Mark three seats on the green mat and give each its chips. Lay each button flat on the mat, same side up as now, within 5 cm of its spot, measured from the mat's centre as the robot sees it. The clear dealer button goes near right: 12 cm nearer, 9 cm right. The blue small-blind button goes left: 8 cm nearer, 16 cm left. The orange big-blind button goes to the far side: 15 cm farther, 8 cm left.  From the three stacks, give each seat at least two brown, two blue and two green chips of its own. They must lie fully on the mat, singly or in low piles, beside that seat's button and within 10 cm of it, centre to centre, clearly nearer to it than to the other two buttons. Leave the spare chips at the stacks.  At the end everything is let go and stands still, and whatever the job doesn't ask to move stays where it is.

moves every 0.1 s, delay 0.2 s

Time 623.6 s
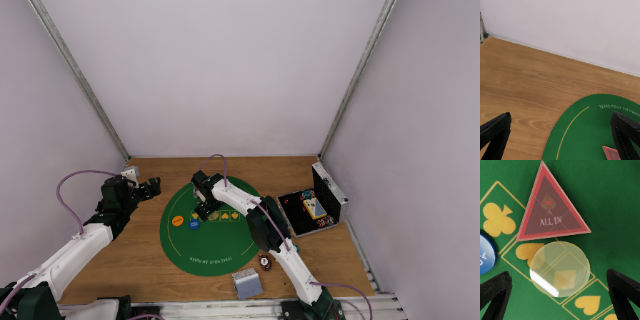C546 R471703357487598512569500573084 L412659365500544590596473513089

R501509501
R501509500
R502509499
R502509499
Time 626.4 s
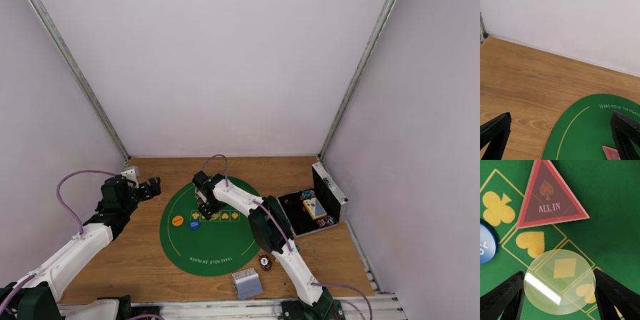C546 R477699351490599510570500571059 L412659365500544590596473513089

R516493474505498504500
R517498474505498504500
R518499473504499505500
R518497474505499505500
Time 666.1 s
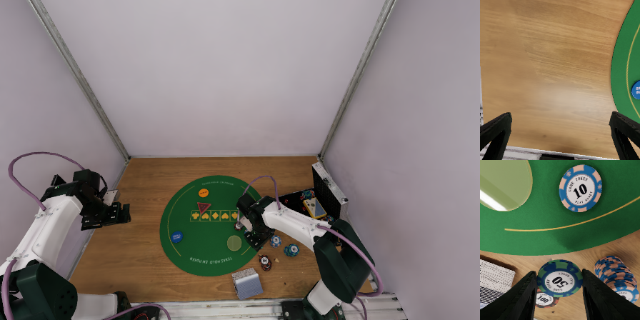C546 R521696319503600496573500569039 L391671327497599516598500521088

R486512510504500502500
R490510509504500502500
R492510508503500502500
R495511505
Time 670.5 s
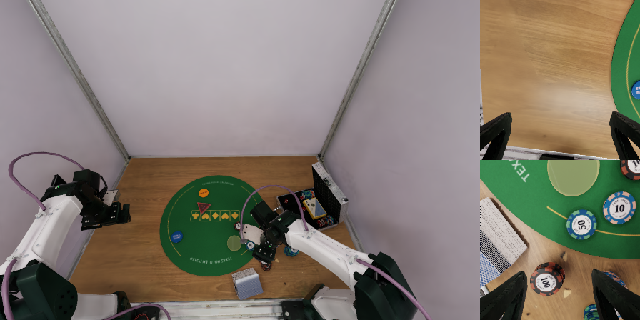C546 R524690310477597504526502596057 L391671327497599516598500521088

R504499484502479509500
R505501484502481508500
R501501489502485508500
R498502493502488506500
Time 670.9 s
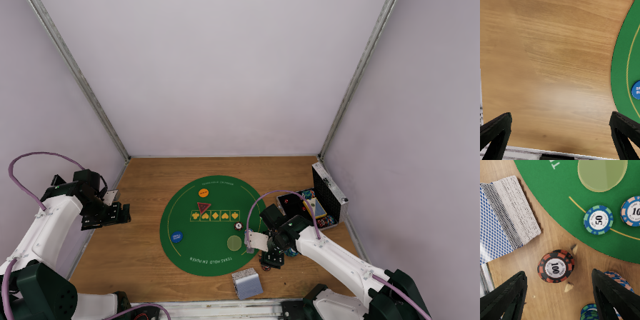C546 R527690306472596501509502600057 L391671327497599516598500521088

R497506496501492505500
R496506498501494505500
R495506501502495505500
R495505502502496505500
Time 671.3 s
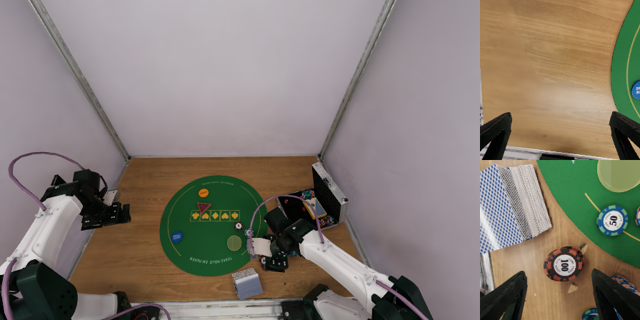C546 R528692304470595498501502600057 L391671327497599516598500521088

R495503502501497505500
R495501502501498505500
R495499502501498504500
R496499501501498504500
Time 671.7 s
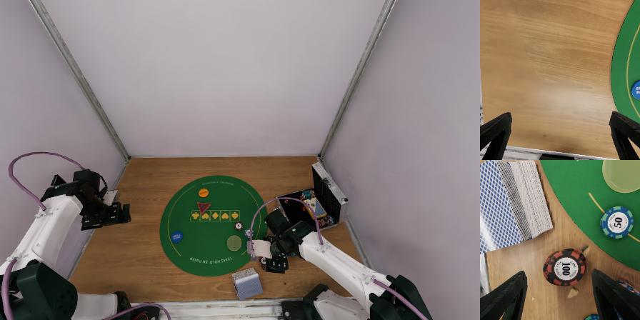C546 R527694304469595499499501600057 L391671327497599516598500521088

R496498501500498504500
R497499501500498504500
R497499501500499503500
R498499500
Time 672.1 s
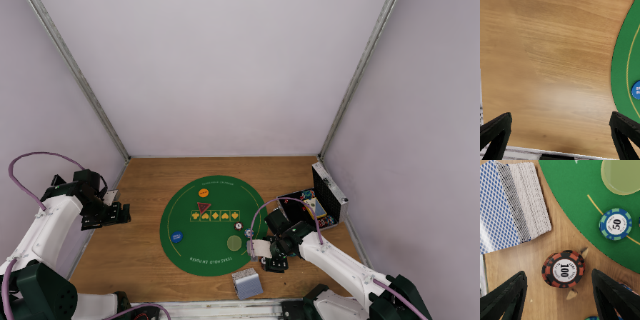C546 R527694304467594499499501600057 L391671327497599516598500521088

hold
hold
hold
hold
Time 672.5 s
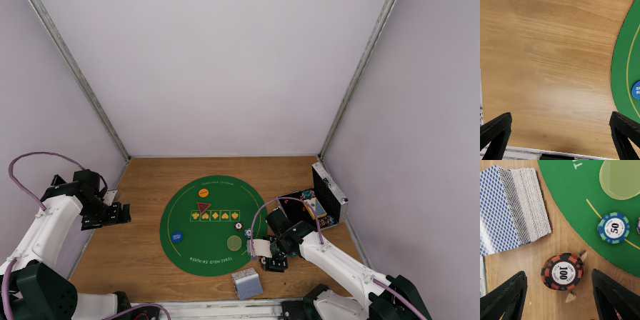C546 R526693304465594498498501600057 L391671327497599516598500521088

hold
R501508503
R501517505
R501519505
R500515505
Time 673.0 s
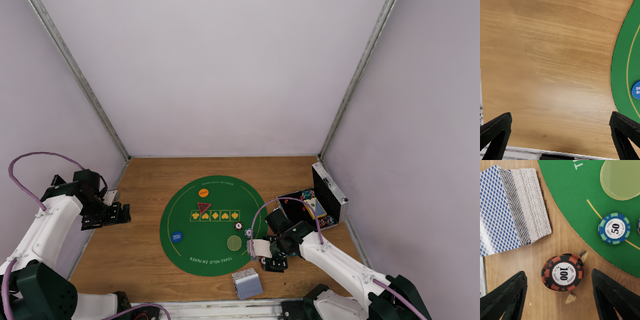C546 R526694304465594498498501600057 L391671327497599516598500521088

R498506506
R498503506
R499502504
R500502502
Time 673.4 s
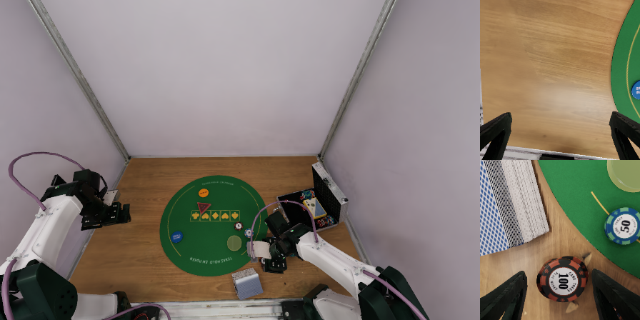C546 R527699304466594498498502600057 L391671327497599516598500521088

R500501501500500500495
R500501501500500500495
R500501501500500500494
R500501500500500500494
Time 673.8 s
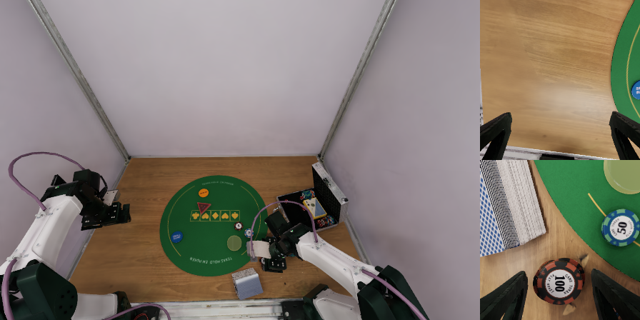C546 R526699305465594499498501600055 L391671327497599516598500521088

R500500500500500500494
R500500500500500500494
R500499500500500500494
R500499500500500500494
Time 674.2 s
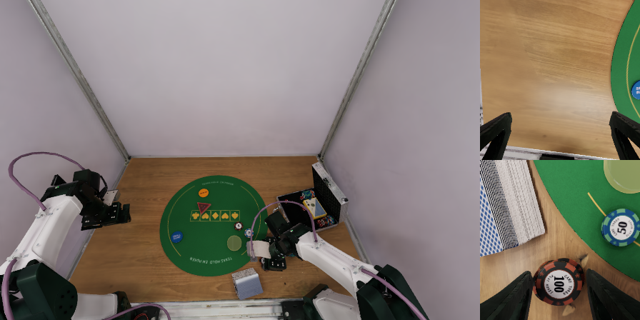C546 R527699305465594498498501600046 L391671327497599516598500521088

R500499500500500500494
R500500500500500500494
R500500500500500500494
R500500500500500500495
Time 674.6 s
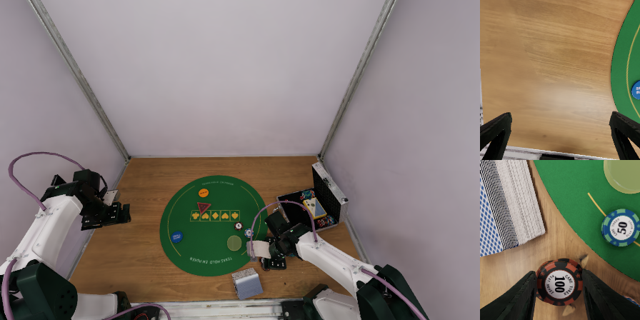C546 R526699305465594498498501600039 L391671327497599516598500521088

R500500500500500500495
R499489500500501500507
R498479501
R485476509500504500500
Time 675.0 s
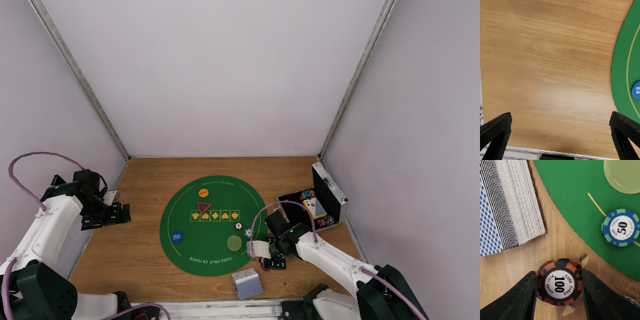C546 R526699305465594498498501600039 L391671327497599516598500521088

R471474518501507500500
R471481518501508500500
R468491519500510499500
R467497523502512499500
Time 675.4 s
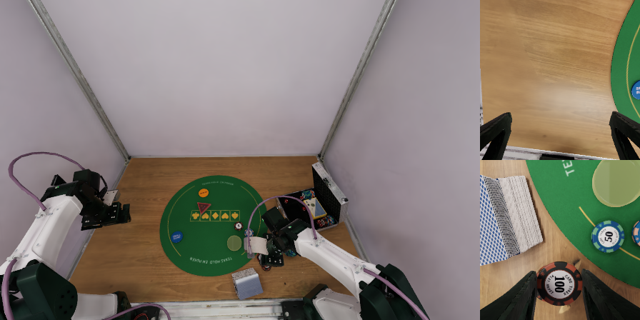C546 R522694307465594498499502600039 L391671327497599516598500521088

R459497529503513499500
R466494528505511500500
R465493531506512501500
R463493531506513501500
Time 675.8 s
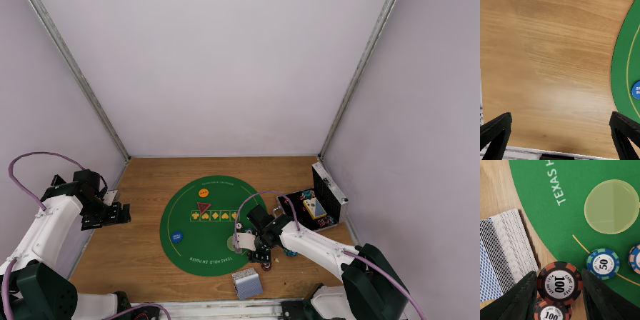C546 R513696309467594496505506600039 L391671327497599516598500521088

R455494533506513501500
R463494528505511501500
R464493529506512501500
R463493530506513501500
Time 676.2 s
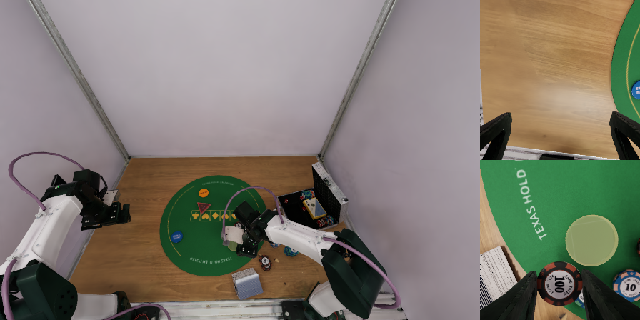C546 R503696315467594499513505599039 L391671327497599516598500521088

R455494533506513501500
R463494527505511501500
R463493527505511501500
R462493527505512501500
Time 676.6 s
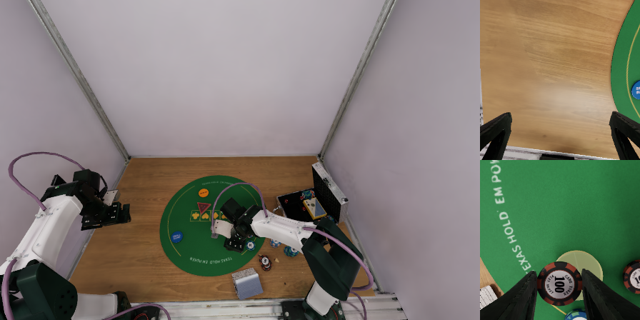C546 R492697320468595503521505598039 L391671327497599516598500521088

R455493530505513501500
R465494523505510500500
R467495523504511500500
R466494524504512499500
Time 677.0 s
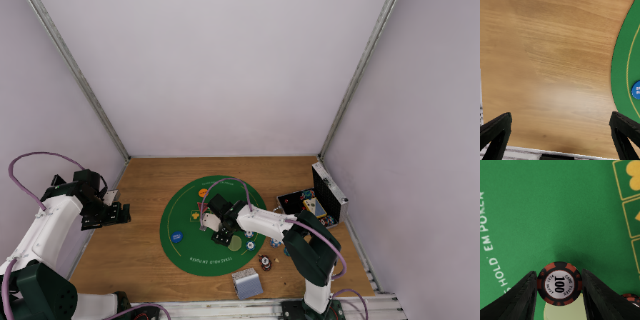C546 R481698327467594506529504596039 L391671327497599516598500521088

R457494528504513500500
R466495521504510499500
R469496518503511499500
R469496519503511498500
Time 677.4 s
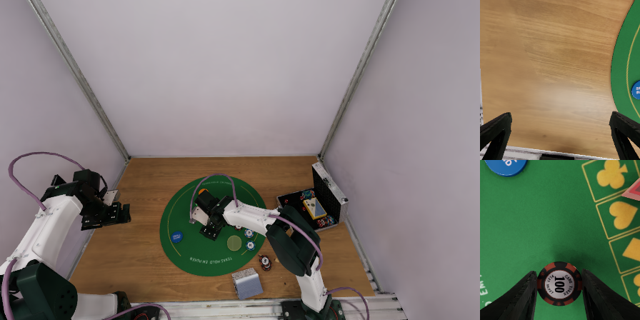C546 R468698333467594510537503593039 L391671327497599516598500521088

R461495525503512499500
R468496520503510499500
R474499515503510498500
R480501512502510498500
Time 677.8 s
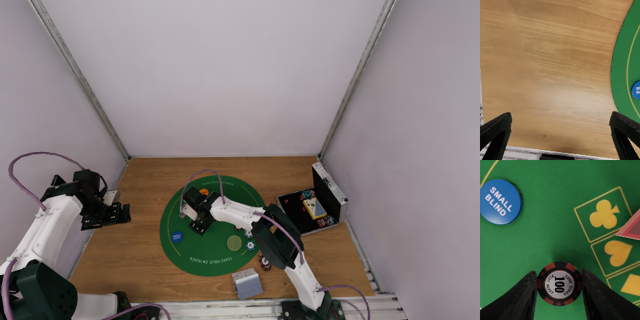C546 R459699338468594512543503590039 L391671327497599516598500521088

R478500514503509498500
R479500513503508499500
R485499509504507498500
R490500506504506499500
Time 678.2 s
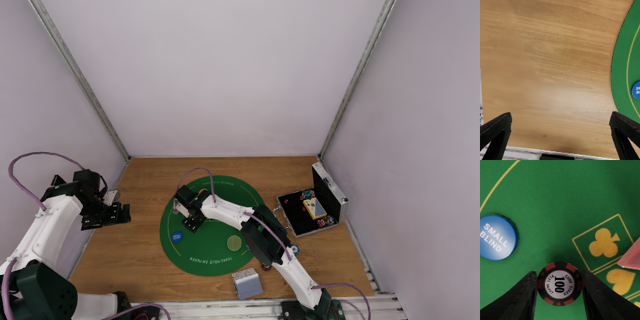C546 R452701341469594513548504587039 L391671327497599516598500521088

R493501504504505499500
R494501504504505499500
R494503505504504500500
R493504505505504500500
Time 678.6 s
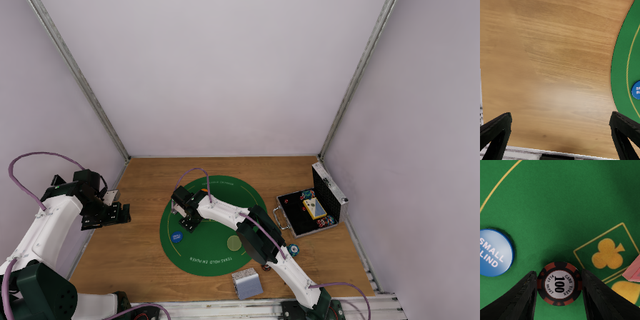C546 R451703342471595513551504586039 L391671327497599516598500521088

R492503506505503500500
R492502506505503501500
R493502505505503500500
R493498505505503501500
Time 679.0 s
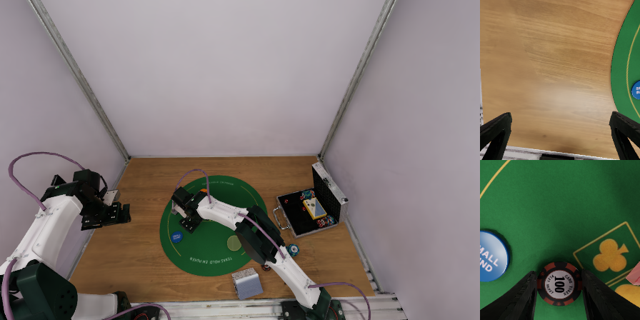C546 R451706342472595513552504585039 L391671327497599516598500521088

R493498505505503501500
R493498505505503501500
R493498505505503501500
R493498505505502501500
R496499503503501500500
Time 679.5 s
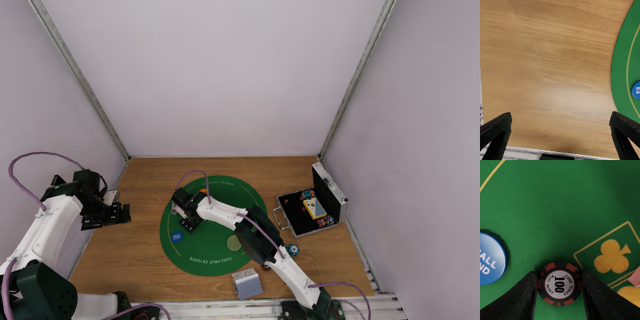C546 R450706343472595514553503585039 L391671327497599516598500521088

R499500502
hold
R501498501
R500498501
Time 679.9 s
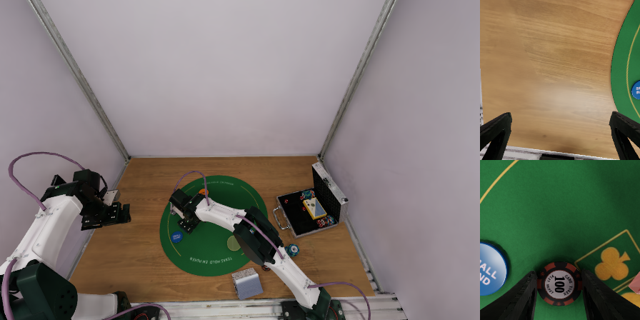C546 R449706343472594518554501584039 L391671327497599516598500521088

R500498501
R500498501
R501498501
R500498501
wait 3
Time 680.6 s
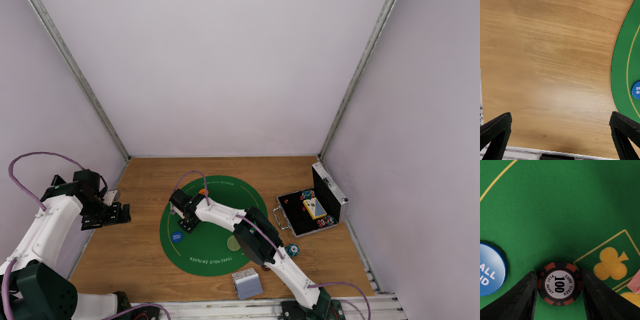C546 R449706343472594518554500584039 L391671327497599516598500521088

R502501499
R502501499
R502501499
hold
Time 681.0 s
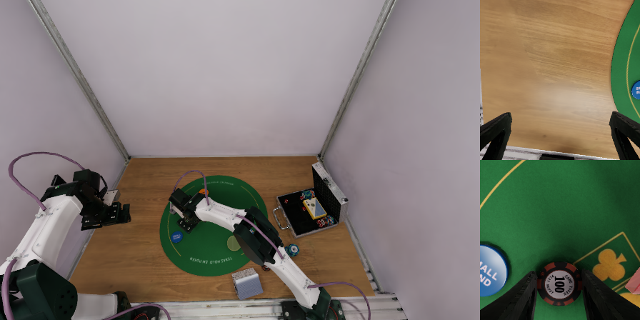C546 R448705344472594518554500584039 L391671327497599516598500521088

hold
hold
R500501499500500500519
R500501499500500500519
R500501499500500500514
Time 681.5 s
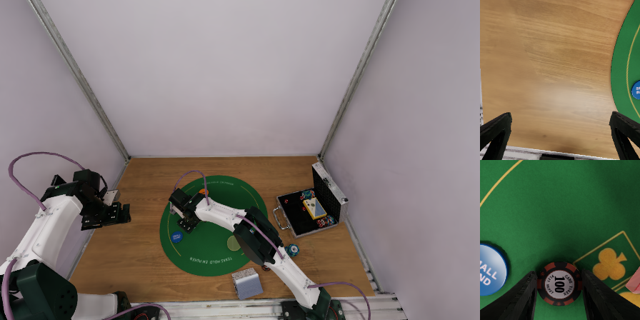C546 R448705344472594518554500584041 L391671327497599516598500521088

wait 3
R501496499
R501491499
R501484499
R501477499
R502465500
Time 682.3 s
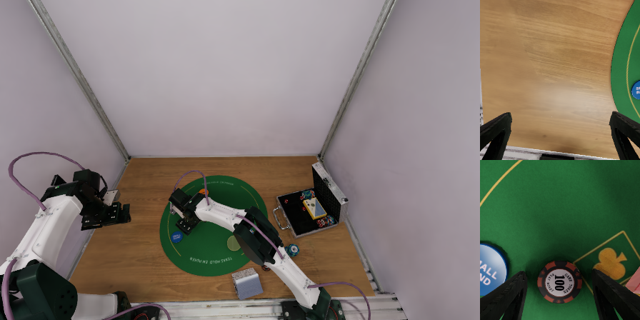C546 R449706343472594518554500584057 L391671327497599516598500521088

R503454501500500501500
R517454497500501500500
R530456493
R541460489500501499500
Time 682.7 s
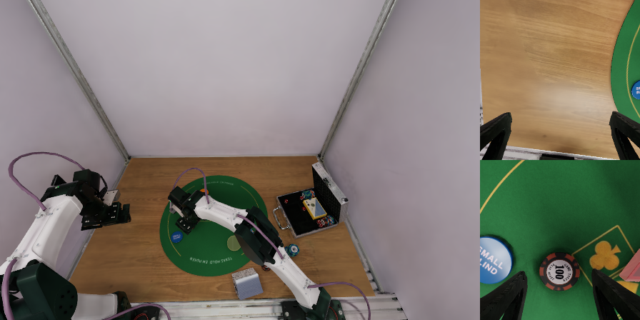C546 R450701343474595517554500584057 L391671327497599516598500521088

R547466490
R546472493500500500500
R546480491
R532484494
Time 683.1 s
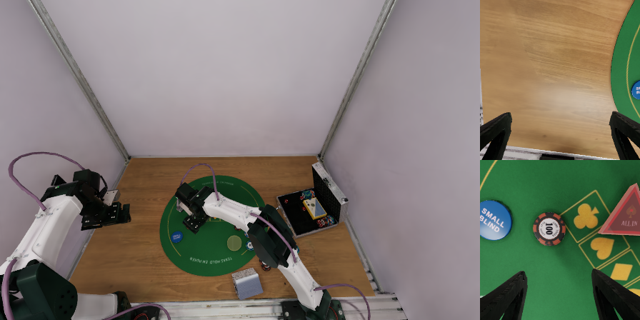C546 R462694340478596515556500583057 L391671327497599516598500521088

R530484494501498502500
R530483494502498503500
R538484491501499502500
R532483493
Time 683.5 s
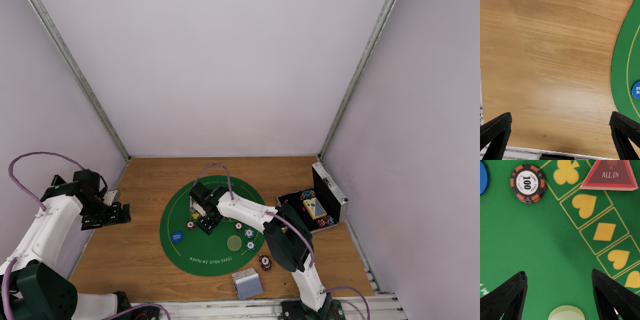C546 R475692337481597514557499582057 L391671327497599516598500521088

R530482495501498503500
R531484493501498502500
R540488489
R533489491
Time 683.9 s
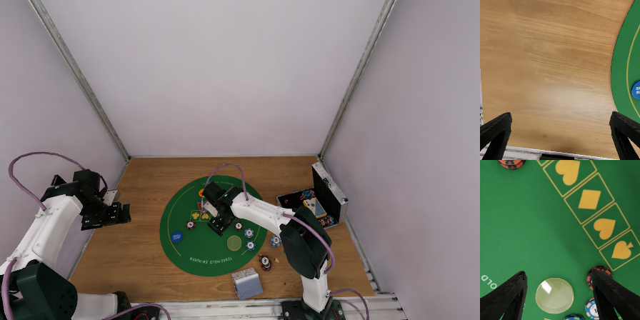C546 R488690335482597513558500582057 L391671327497599516598500521088

R533487491500498501500
R533488491
R540491487499498500500
R535492488
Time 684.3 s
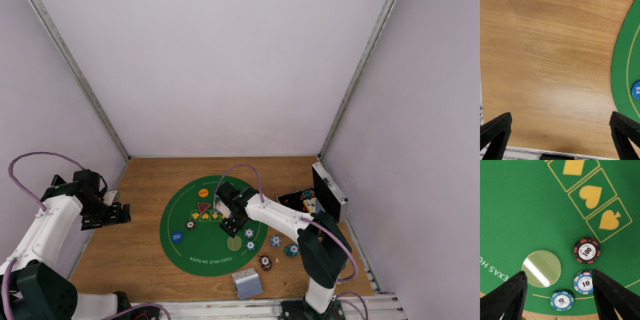C546 R498688334483598513559499581057 L391671327497599516598500521088

R535490487499497499500
R536492486498497499500
R544494483497497498500
R537495484497498499500
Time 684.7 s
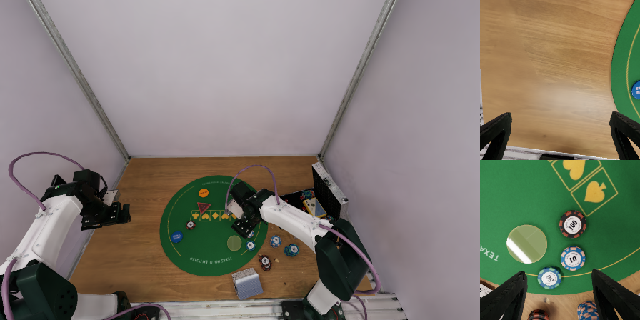C546 R509687332484598514559499581057 L391671327497599516598500521088

R536494484497497499500
R537495483497496499500
R543496481496496498500
R537496483496497498500
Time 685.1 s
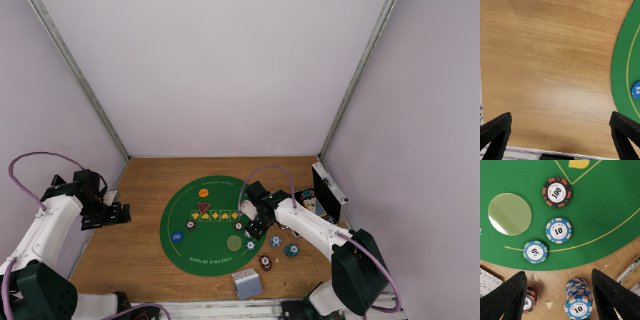C546 R521685330486598513560498580057 L391671327497599516598500521088

R531498483496496499500
R525503483496496499500
R525506483496496499500
R522504485497497499500
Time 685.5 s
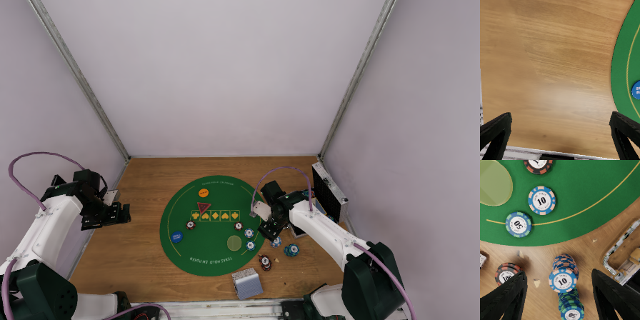C546 R533685328488599512561498580057 L391671327497599516598500521088

R515502488498496500500
R508504490498496501500
R504507491498497501500
R501509492498497501500
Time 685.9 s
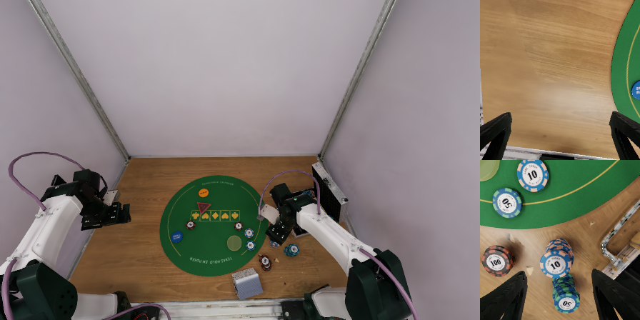C546 R540686326490599510560498580057 L391671327497599516598500521088

R500509494
R499509497
R499509498
R499508498
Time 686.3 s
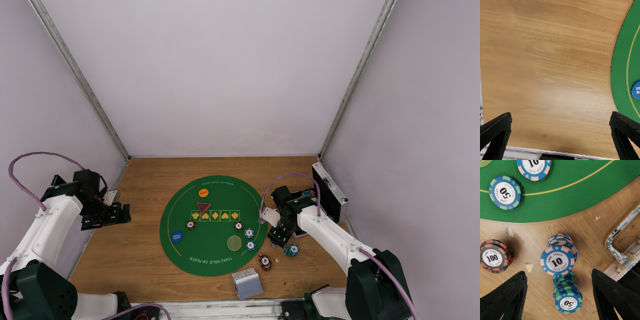C546 R540689325490599508559499581057 L391671327497599516598500521088

R499505499
R499503499
R499502499
R499502497
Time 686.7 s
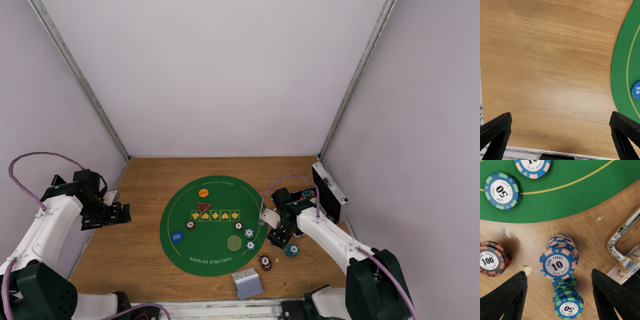C546 R541690325490599509559499581057 L391671327497599516598500521088

R499502497
R499502497
R499501498
hold
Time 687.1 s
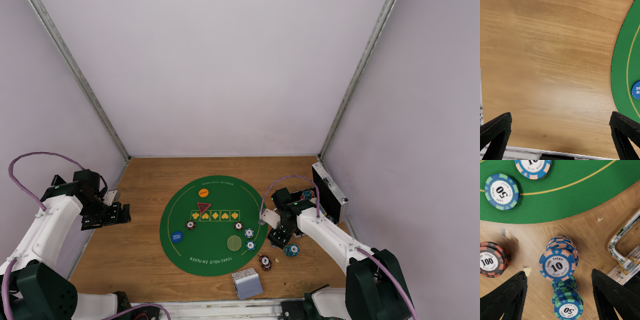C546 R540691324489599509558499581057 L391671327497599516598500521088

hold
hold
hold
R500508500
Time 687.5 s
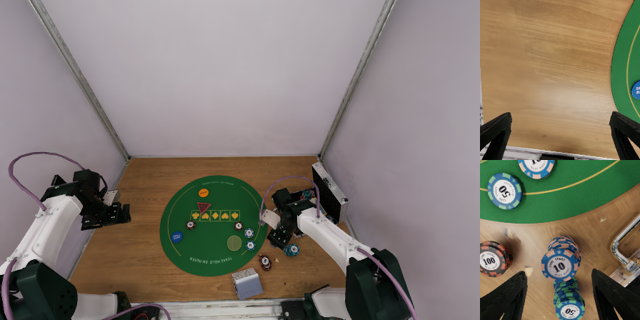C546 R540691324488599508558500582057 L391671327497599516598500521088

R499517501
R499518501
R499515503
R498509505
R498505505
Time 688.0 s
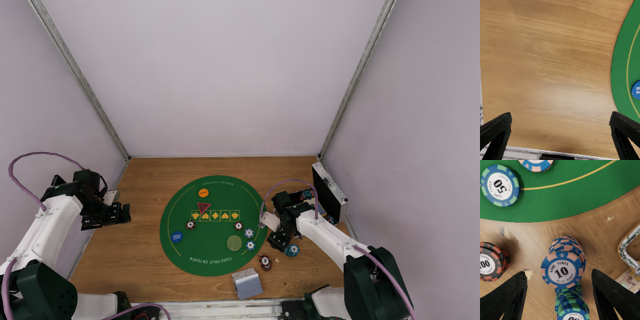C546 R541695323489599507558501582057 L391671327497599516598500521088

R499504503
R499503501
R500503500
R500503500
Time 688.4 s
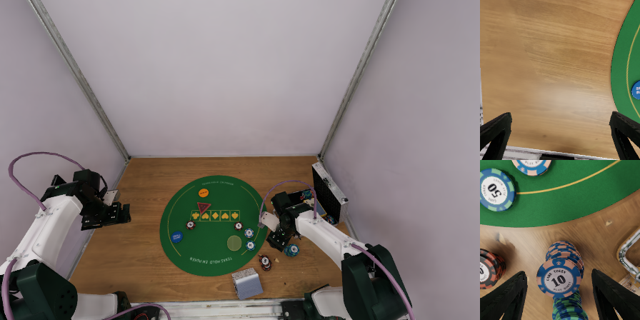C546 R540696324488599509558500582057 L391671327497599516598500521088

R500503500499501499495
R500502499499501499495
R500501500499501500494
R500500500499501500494
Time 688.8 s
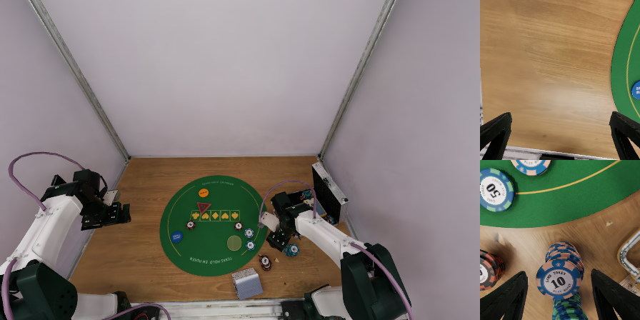C546 R540697324488599508558500582053 L391671327497599516598500521088

R500500500499501500494
R500500500500500500494
R500499500500500500494
R500499500500500500494
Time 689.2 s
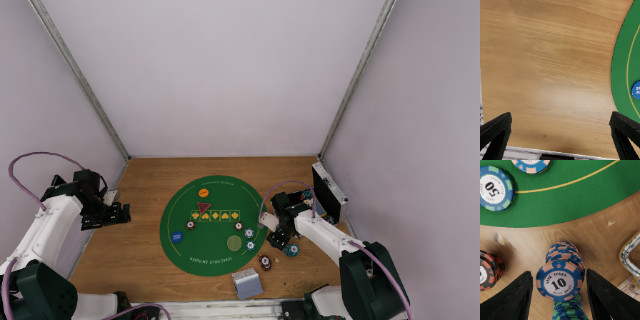C546 R540697324488599508558501582046 L391671327497599516598500521088

R499499500500500500494
R500499500500500500494
R500499500500501500494
R500499501500501500495
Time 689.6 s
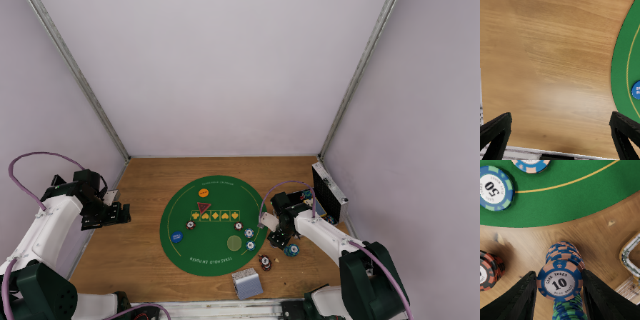C546 R540697324488599507558501582039 L391671327497599516598500521088

R500499500500500500495
R499488501500500500507
R498478501
R483475504
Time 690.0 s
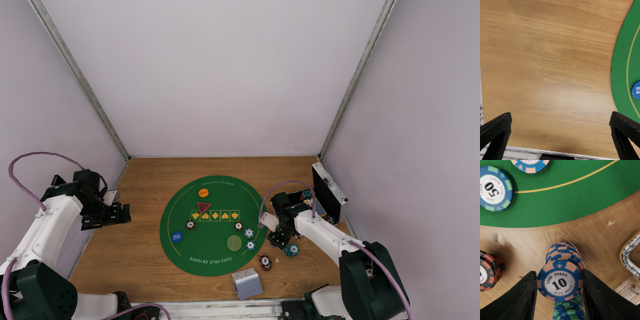C546 R540697324488599507558501581039 L391671327497599516598500521088

R469476506502499500500
R471484503
R469494503
R469501505500501498500
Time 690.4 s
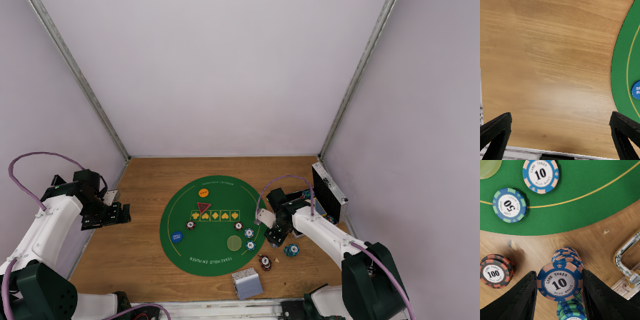C546 R532691325487599508556500583039 L391671327497599516598500521088

R460502508
R467499508
R467498511503502500500
R465498514504502500500
